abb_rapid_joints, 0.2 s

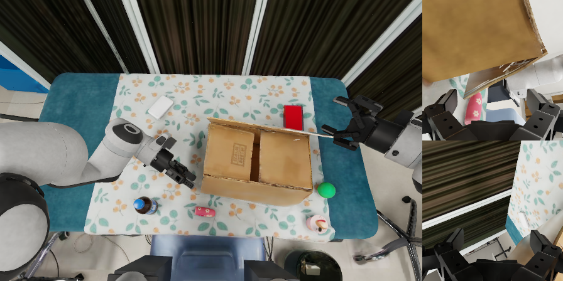R joints -32 -5 2 -137 82 111 -64, 537 -332 324, 62 71 -34, -47 -1 -88, 85. L joints 18 28 -17 -129 -49 100 41, 370 56 110, -48 -82 -31, -45 -7 89, 85. Camera 244 -14 848, 36 2 -93, 4 -100 0
T_ROB_R: MoveAbsJ [-32.4,-4.7,1.7,-137.1,81.8,111.1,-63.8], vmax, fine, tool0;
T_ROB_R: g_MoveTo 84.6;
T_ROB_L: MoveAbsJ [18.3,28.5,-17.5,-129.0,-48.9,100.1,40.8], vmax, fine, tool0;
T_ROB_L: g_MoveTo 85.0;

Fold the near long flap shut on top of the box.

T_ROB_R: MoveAbsJ [-34.8,-8.7,-1.3,-140.3,77.7,107.0,-63.6], vmax, fine, tool0;
T_ROB_R: g_MoveTo 85.0;
